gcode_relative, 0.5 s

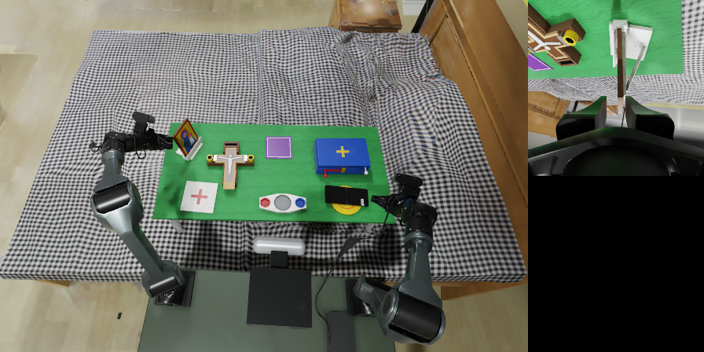R 267 -380 459, 50 -14 -85, 27 96 0, 10. L 481 384 434, 60 -41 -69, 38 90 -21, 21. Camera -138 21 1347, 47 1 -88, 5 -100 2

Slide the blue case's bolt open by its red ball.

T1 G91 G1 X41.6 Y50.6 Z-35.2 A2.4 B-4.1 C7.2 S34.0
T2 G91 G1 X-55.6 Y2.1 Z22.4 A2.8 B3.0 C9.4 S22.4
